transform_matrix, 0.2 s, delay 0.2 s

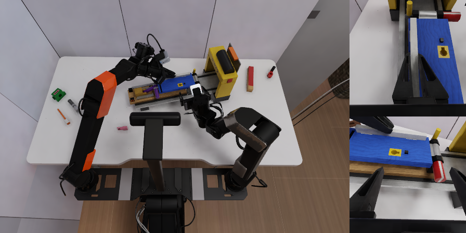R 349 -131 120, 93 20 -31, 25 -96 12, 97. L 438 -51 121, 19 -83 -52, -97 -24 3, 11. Camera -178 -37 896, 46 -2 -89, -1 -100 2
right matrix: 0.271 0.248 0.930 0.349 0.185 -0.962 0.202 -0.131 0.945 0.117 -0.307 0.120; gripper: 0.097
left matrix: 0.153 -0.970 0.189 0.438 -0.497 -0.241 -0.834 -0.051 0.854 0.034 -0.519 0.121; gripper: 0.011

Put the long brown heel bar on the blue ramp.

right matrix: 0.272 0.247 0.930 0.349 0.186 -0.962 0.201 -0.131 0.944 0.118 -0.307 0.120
left matrix: 0.151 -0.970 0.191 0.438 -0.491 -0.241 -0.837 -0.053 0.858 0.033 -0.512 0.121; gripper: 0.025
